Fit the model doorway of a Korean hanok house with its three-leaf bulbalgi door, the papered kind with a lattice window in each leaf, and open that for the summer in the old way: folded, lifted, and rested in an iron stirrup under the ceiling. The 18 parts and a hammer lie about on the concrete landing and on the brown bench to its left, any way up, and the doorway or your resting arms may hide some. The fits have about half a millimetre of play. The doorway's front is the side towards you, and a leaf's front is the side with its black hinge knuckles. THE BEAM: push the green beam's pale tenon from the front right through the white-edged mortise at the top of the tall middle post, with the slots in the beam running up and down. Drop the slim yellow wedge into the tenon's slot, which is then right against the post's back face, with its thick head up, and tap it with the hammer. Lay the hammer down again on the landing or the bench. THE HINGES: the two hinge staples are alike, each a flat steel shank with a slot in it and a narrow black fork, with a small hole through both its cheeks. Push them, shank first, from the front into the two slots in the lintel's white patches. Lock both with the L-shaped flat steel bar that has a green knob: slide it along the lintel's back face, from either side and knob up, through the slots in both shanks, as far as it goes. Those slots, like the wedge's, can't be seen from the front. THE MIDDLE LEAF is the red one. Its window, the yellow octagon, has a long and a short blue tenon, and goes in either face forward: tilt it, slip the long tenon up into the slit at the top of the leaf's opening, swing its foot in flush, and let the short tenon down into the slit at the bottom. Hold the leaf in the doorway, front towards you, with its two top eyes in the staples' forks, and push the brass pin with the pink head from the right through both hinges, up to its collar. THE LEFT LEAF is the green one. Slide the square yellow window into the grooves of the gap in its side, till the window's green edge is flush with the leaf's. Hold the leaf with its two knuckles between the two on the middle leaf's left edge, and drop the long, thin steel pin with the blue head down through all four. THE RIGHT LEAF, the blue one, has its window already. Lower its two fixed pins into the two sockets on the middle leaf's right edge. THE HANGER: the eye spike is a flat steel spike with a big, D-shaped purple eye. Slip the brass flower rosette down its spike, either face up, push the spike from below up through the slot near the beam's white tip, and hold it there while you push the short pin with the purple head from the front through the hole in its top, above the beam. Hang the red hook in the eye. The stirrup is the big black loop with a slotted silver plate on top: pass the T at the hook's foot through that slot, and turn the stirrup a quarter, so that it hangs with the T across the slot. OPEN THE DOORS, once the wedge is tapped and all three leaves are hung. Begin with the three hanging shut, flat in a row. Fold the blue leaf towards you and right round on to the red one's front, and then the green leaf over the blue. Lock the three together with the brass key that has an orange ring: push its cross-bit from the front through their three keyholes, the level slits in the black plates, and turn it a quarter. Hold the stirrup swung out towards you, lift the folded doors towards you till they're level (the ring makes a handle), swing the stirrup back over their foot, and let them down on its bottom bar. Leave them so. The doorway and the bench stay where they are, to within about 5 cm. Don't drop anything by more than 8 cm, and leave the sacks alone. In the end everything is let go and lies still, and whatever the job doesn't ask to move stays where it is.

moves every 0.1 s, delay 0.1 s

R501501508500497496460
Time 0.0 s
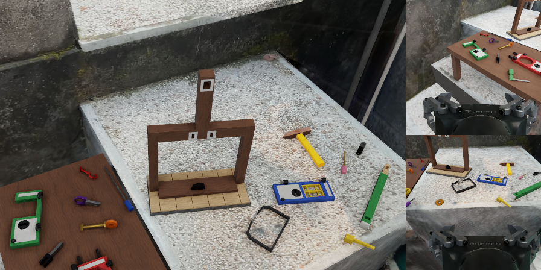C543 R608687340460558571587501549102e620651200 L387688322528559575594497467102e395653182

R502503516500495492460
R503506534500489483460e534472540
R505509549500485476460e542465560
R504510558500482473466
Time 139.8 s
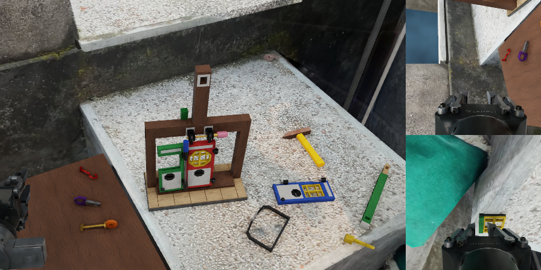C543 R666715429540582542421507561023e622620314 L422672396493533594503594467036e406566286

hold
R500500501500500500477
R500500501500500500477
R499500500500500501486
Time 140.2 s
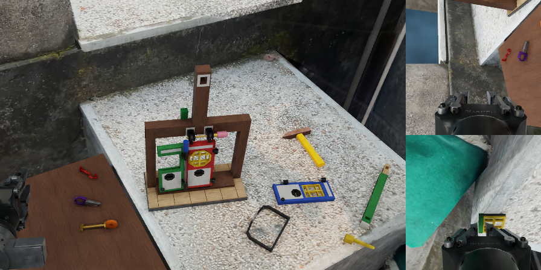C543 R667715429540582542421507561013e622621314 L422672396493533594503594467036e406566286

R499500500500500501489
R499500501500500500489
R499500501500500500489
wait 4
R500492500
R500483500
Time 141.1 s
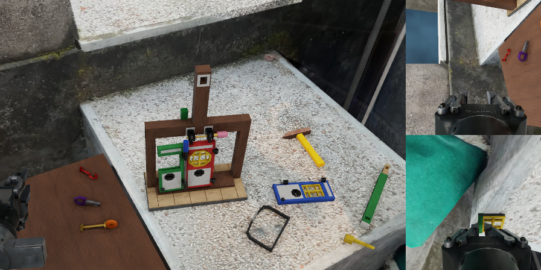C543 R666715429539582542421507561011e622620314 L422672396493533594503594467036e406566286

R498470499502501503490
R496464496503502506490
R488464491506504515490
R480468487509506523490
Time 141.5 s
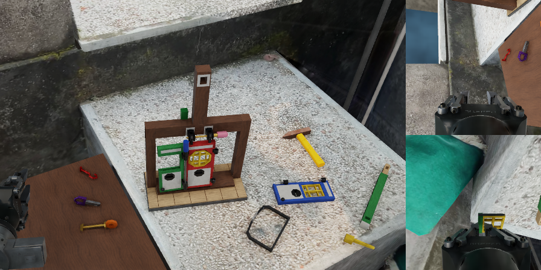C543 R664704428534583543423499563011e625617309 L422672396493533594503594467036e406566286

R471475486511505529490
R459481489512502532490
R449488491513500535490
R443492493513500536490
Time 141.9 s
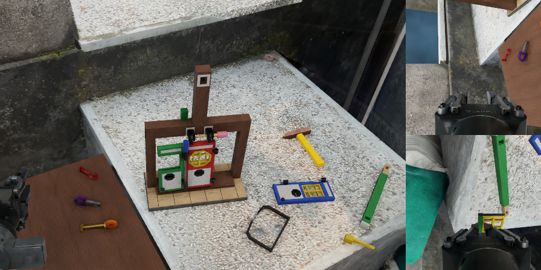C543 R650694424501582557436457563011e635618293 L422672396493533594503594467036e406566286

R440495491511500536490
R437496491510500537490
R436497490509500537490
R436498489507501535490
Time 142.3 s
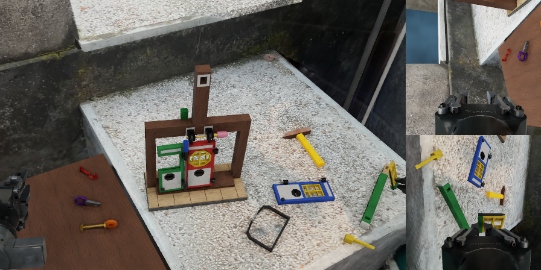C543 R625690423461558571471419551011e640626282 L422672396493533594503594467036e406566286

R435499488504503535490
R433498489502504535490
R433501488499507534490
R432503487497510533490
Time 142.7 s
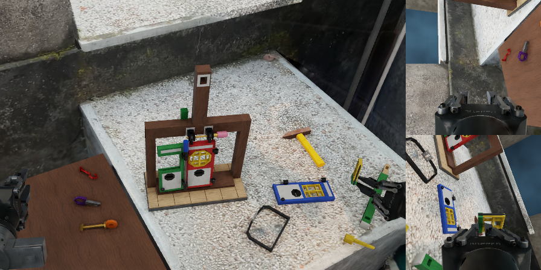C543 R599687421444525579521412542011e641631279 L422672396493533594503594467036e406566286

R429502486494511531490
R427502486492511529490
R425498486490511525490
R424498486488512521490
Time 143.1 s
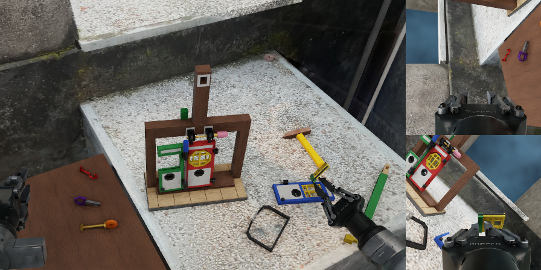C543 R574687419455507589565434538011e640632284 L422672396493533594503594467036e406566286

R423493486488512517490
R421494485488510514490
R423493486489508509490
R423494487489506505490
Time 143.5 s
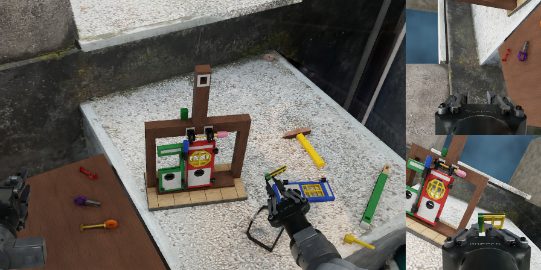C543 R547686417473513595586458530011e632632301 L422672396493533594503594467036e406566286

R425492488491505501490
R425491488493504498490
R428492489493503497490
R431492491493503496490
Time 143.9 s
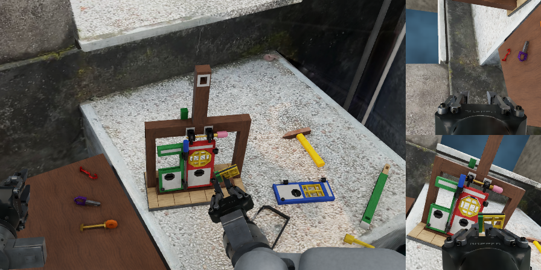C543 R519685413483527595589463527011e613630324 L422672396493533594503594467036e406566286

R439491494492502498490
R443491494492501500490
R450491496491501503490
R448492496490499505490e459486513
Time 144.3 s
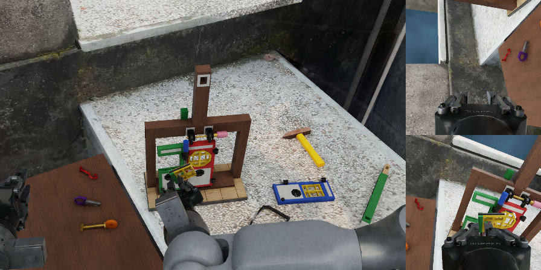C543 R495683410487540591590466528011e591629338 L422672396493533594503594467036e406566286

R454495504490501507490e462487510
R457497510490503507490
R472506518490506506490
R483512524492508505490
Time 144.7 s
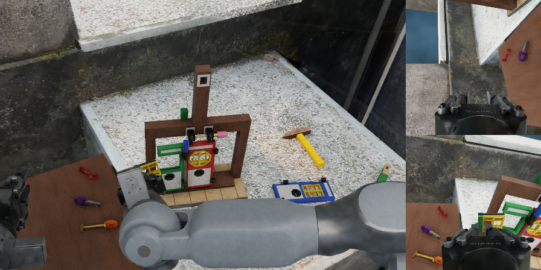C543 R477683412484553583593480531011e577626343 L422672396493533594503594467036e406566286

R494513521494508502490
R496509514496505501490e484495501
R499503508e492492500
R502499505
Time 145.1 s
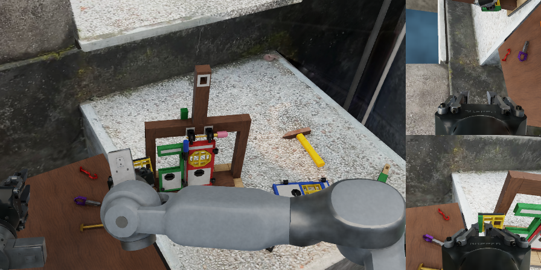C543 R473688418489559580596486524011e569628345 L422672396493533594503594467036e406566286

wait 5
R502500501
R504501502
R505501503
R505501502
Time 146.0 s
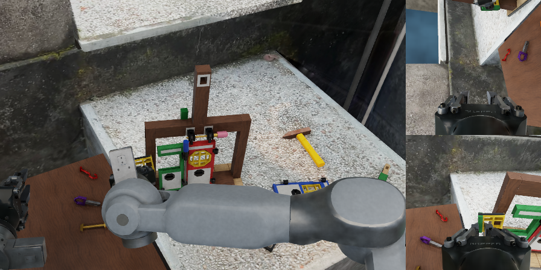C543 R474688419489559580596486523011e569626345 L422672396493533594503594467036e406566286

R505501501e502493499
R505501500e502492499
R505499501
R504501500
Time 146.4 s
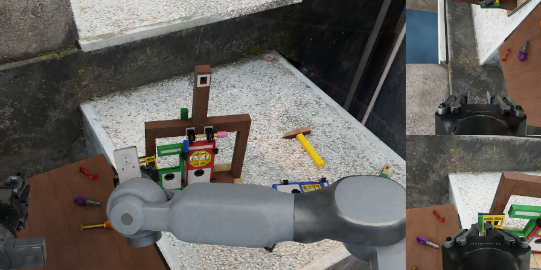C543 R476688420489559580596486523011e570625344 L422672396493533594503594467036e406566286

R503503500
R503502499499500503490
R504499500499500505490
R504499500499500504490
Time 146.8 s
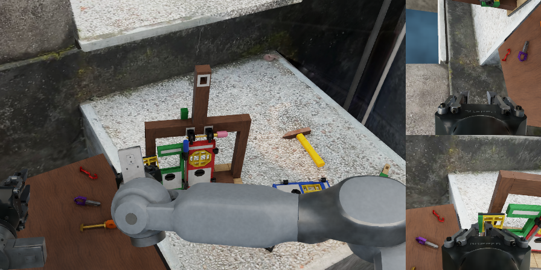C543 R477689420488559580596488523011e572625344 L422672396493533594503594467036e406566286

R503499500499500503490
R503499500499500503490
R505499500499500503490
R504499499499500503490
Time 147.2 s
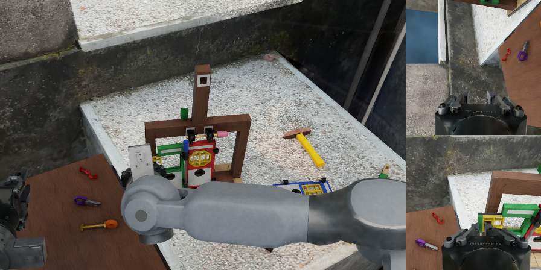C543 R479688421485559580597493523011e576625343 L422672396493533594503594467036e406566286

R504499500
R504500500
R505500500499499501490
R503499500
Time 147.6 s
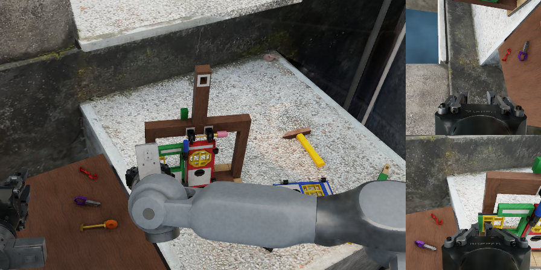C543 R480688421484559579597495523011e578626343 L422672396493533594503594467036e406566286

R504499500
R503499499500500501490
R505499500
R503499500
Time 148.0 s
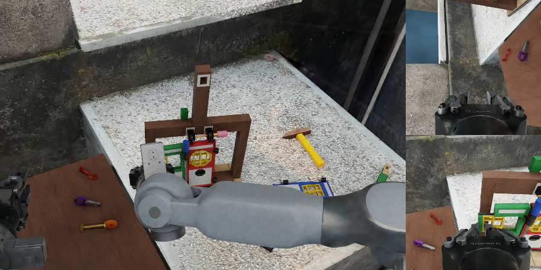C543 R482688421483559579597496524011e580626342 L422672396493533594503594467036e406566286

R503499500
R503499500
R505499501
R506499501
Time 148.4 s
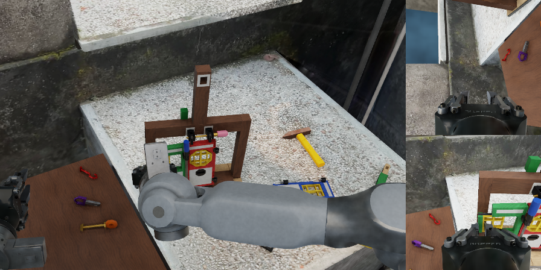C543 R483688421483559579597497524011e582626342 L422672396493533594503594467036e406566286

R505499501
R507499502
R509499503
R500500500500500500490
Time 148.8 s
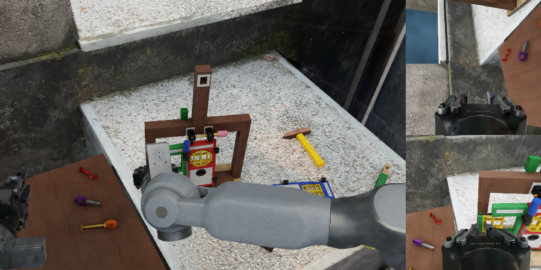C543 R483687421481559578597497525011e583626341 L422672396493533594503594467036e406566286

hold
hold
hold
hold
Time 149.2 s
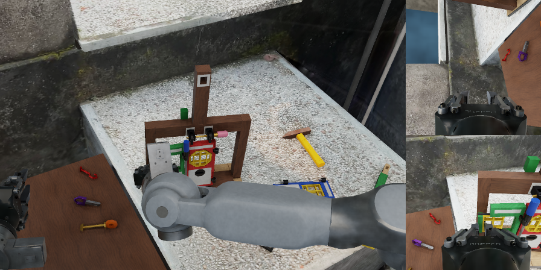C543 R484687421482559579597497525011e583626341 L422672396493533594503594467036e406566286

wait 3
R502500500
R504500500
R506500501
R506500501
R506500501500499499490
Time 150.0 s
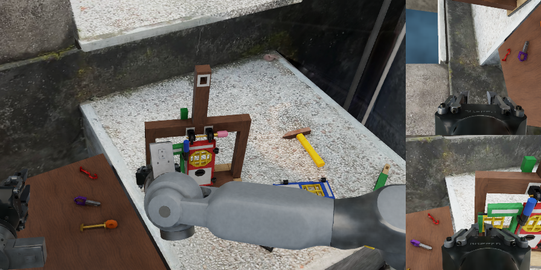C543 R485687422482559579597497524011e584626341 L422672396493533594503594467036e406566286

R505500500
R506500501
R507500502
R507500501
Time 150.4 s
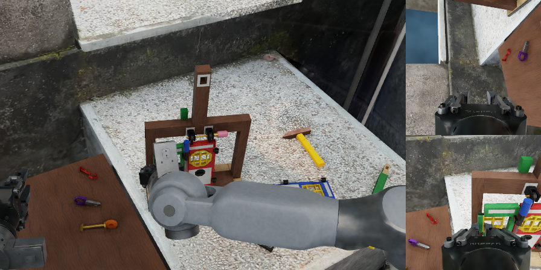C543 R487687422482559578597497525012e585626340 L422672396493533594503594467036e406566286

R506500501
R506500501499499499490
R506501501
R505500501
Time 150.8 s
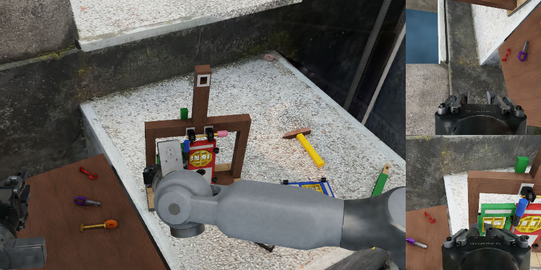C543 R488687422481560578596497526012e587625340 L422672396493533594503594467036e406566286

R504500501
R504500501
R504500501
R503500501
hold
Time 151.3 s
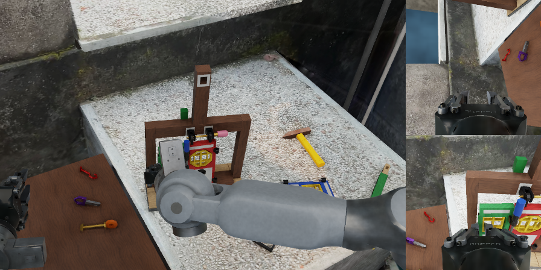C543 R489687422481560578596496526012e588625339 L422672396493533594503594467036e406566286

hold
hold
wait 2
R499500500500501501490
R498500501501501502490
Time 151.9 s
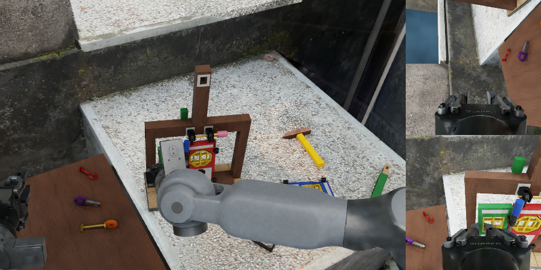C543 R490687423482560578597496526012e588625339 L422672396493533594503594467036e406566286

R497500501
R498500500
hold
R498500500
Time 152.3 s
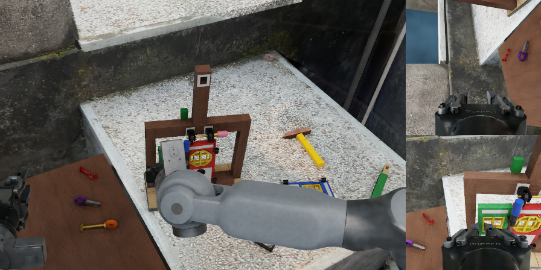C543 R489687423481559578597497525011e588625339 L422672396493533594503594467036e406566286

R498500500
R498500500
R498500500
R498500500
hold
R499500500500500500514
R499500500500500500510
R499500499500500500508
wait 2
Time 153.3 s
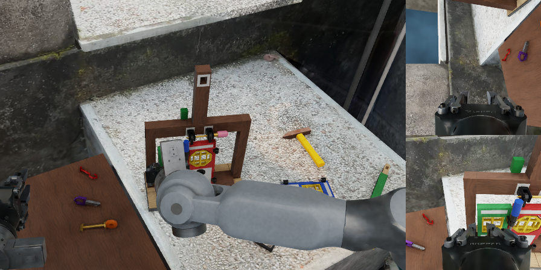C543 R489687423482559579597497525020e588625339 L422672396493533594503594467036e406566286

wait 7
R502495493
R503490487
R507484481
R510480477501500499500
R519488486507499494500
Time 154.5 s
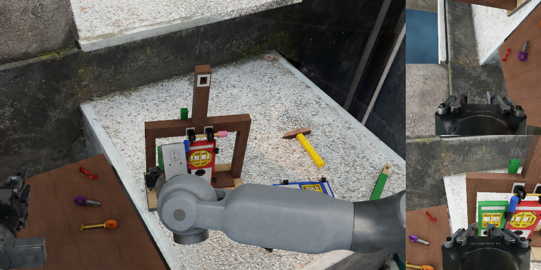C543 R491683417482559579597497524020e590624338 L422672396493533594503594467036e406566286

R525497496512497490500
R535509501514497486500
R537510504516497485500
R540513505518496485515
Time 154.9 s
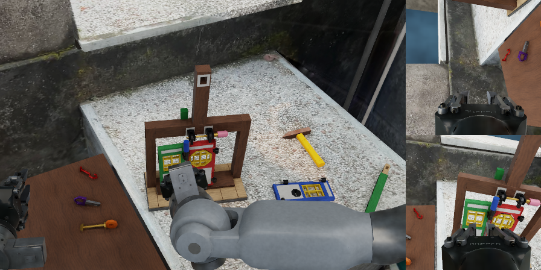C543 R501681416487546588594477526020e596622335 L422672396493533594503594467036e406566286

R543514506519495484515
R548518505519494484511
R549517506519493485500
R551520506517491484500
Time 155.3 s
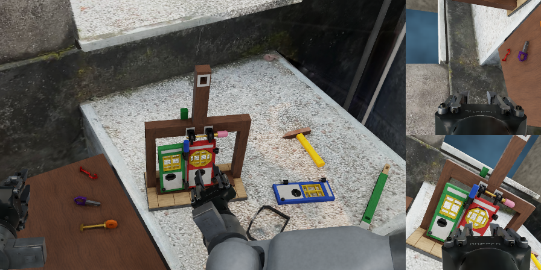C543 R517683418486520597583449523034e604623330 L422672396493533594503594467036e406566286

R550519507516489484500
R554518510515486481500
R554516511514482477500
R556514513511481473500e532487466
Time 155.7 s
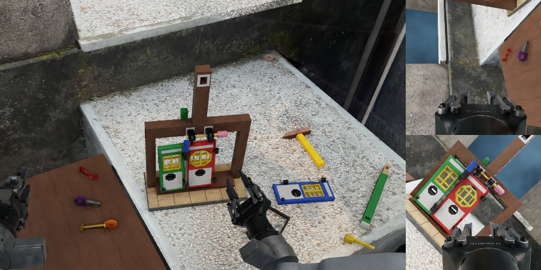C543 R533688420465503594561424524034e616623321 L422672396493533594503594467036e406566286

R553512513509481470500e526484468
R549507514507482468500
R545507513505482466500
R541503513505482466500
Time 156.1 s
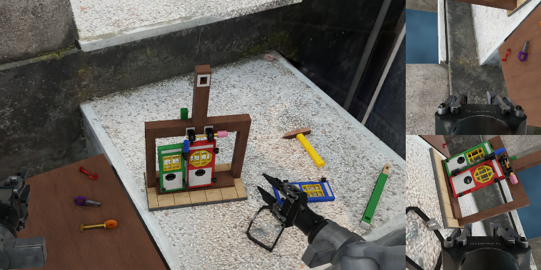C543 R550694422440516579513405529034e624615310 L422672396493533594503594467036e406566286

R539504512504483465500
R535503511502483465500e489474499
R534502511502483465500e485475503
R535502512501483465500
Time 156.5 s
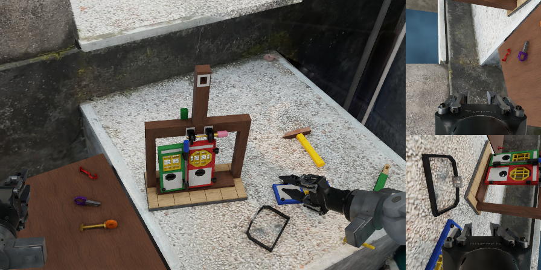C543 R562697424436547561457413523034e620603309 L422672396493533594503594467036e406566286

R535503511500483464500
R536503512500483464500
R537504511499483464500
R540506511497484464500
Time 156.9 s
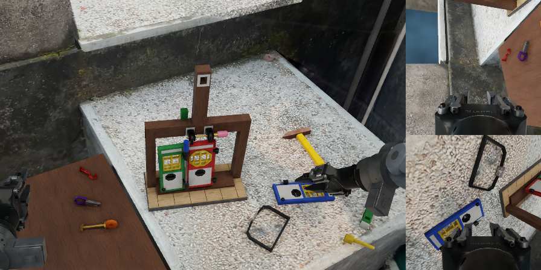C543 R575700425455578543415447508034e608594316 L422672396493533594503594467036e406566286

R541506511496485466500
R537506510496488471500
R533506509496490476500
R523504506497493484500e468501515
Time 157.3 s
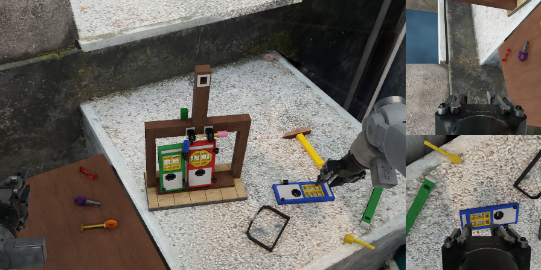C543 R589703428487595530401490490034e593591324 L422672396493533594503594467036e406566286

R515502505498497491500e471499511
R511500503500499495500
R507499502
R504500501
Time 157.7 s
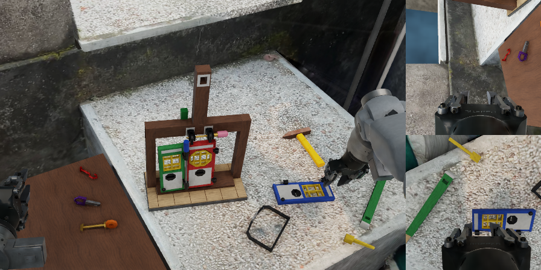C543 R593704429497596526401501485034e584591329 L422672396493533594503594467036e406566286

R503499501
R503499501
R503499501
R503499501
R503499501
R502499501
hold
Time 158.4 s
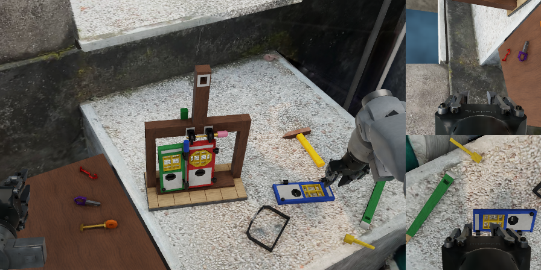C543 R594704429497596527401501485034e584591329 L422672396493533594503594467036e406566286

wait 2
R501505502
R501512503
R501518503
R500519503499500499500e486512511
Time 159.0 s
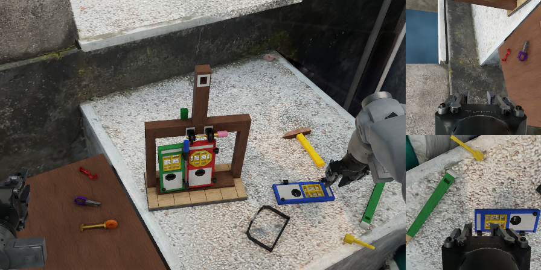C543 R595707430498596527401502485034e584593330 L422672396493533594503594467036e406566286

R499516503e484510511
R500514502
R500512502
R499511501
